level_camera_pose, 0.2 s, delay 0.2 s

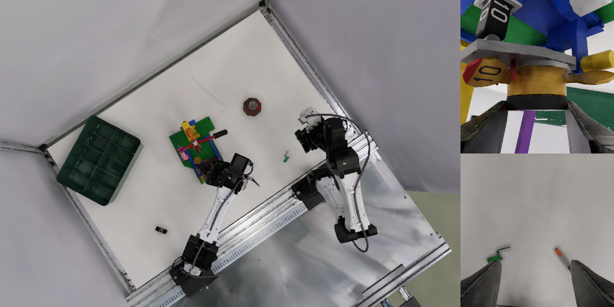R 273 1206 168, -42 74 52, 77 -1 64, 59. L -83 1313 43, -34 92 22, -31 11 -94, 46. Camera 1425, 0 100 8, 100 0 0
R568801292458574552577499564059 L479828261466592522469511406046

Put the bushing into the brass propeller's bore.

L479828261467592522469512406074
